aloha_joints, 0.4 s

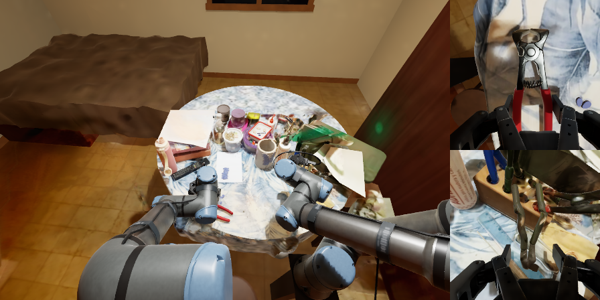R joints -43 -73 -144 -60 58 77, 373 -267 94, 32 -45 -84, -51 -82 25, 65. L joints -88 -76 -152 -41 90 -63, 268 147 18, 1 0 -100, 91 -42 1, 59. Camera -125 64 937, 64 3 -77, 3 -100 -2
[-1.528, -1.334, -2.653, -0.721, 1.574, -1.104, 0.68, -0.743, -1.274, -2.522, -1.053, 1.005, 1.343, 0.74]

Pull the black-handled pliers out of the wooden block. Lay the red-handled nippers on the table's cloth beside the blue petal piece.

[-1.523, -1.338, -2.657, -0.713, 1.574, -1.098, 0.22, -0.746, -1.278, -2.526, -1.045, 1.005, 1.339, 0.74]
